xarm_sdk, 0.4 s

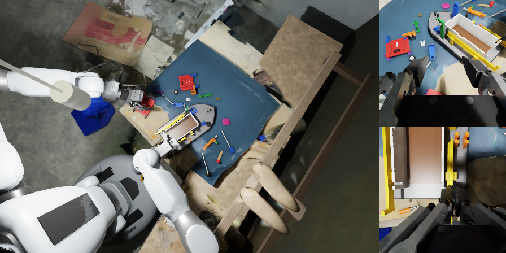R 416 36 48, 35 1 -94, 0 -100 -1, 5. L 463 259 140, 55 -53 -65, -70 -71 -2, 59. Camera 463 -40 1087, 8 11 -99, 81 -59 0
right.set_servo_cartesian([415.9, 35.8, 48.5, -179.4, -20.6, -0.2])
right.set_gripper_position(42)
left.set_servo_cartesian([463.1, 259.1, 140.0, -178.4, -49.8, -46.1])
left.set_gripper_position(507)

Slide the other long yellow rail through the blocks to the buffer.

right.set_servo_cartesian([427.1, 35.9, 49.2, -179.3, -20.6, -0.4])
right.set_gripper_position(0)
left.set_servo_cartesian([463.2, 259.2, 140.0, -178.3, -49.8, -46.1])
left.set_gripper_position(516)
